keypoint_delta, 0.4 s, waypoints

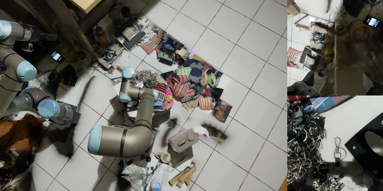R -86 1295 371, 0 100 0, -46 0 -89, 88. L -525 917 567, 17 87 46, -95 2 31, 88. Camera 1349, 0 97 24, 100 0 0

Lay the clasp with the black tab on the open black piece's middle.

R501501499479501464517501534
